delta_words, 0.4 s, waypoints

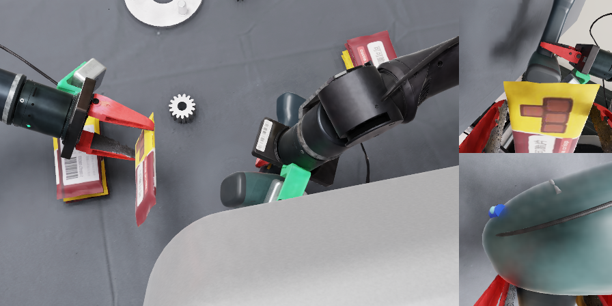R 68 692 184, -28 96 -2, -92 -27 30, 44. L -119 621 198, 91 37 -20, 41 -87 28, 66. Camera 785, 0 96 28, 100 0 0

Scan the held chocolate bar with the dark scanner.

R left 1 down 65 away 11 tipnear 2 tipright 16 close 44 L right 0 tipaway 0 close 41
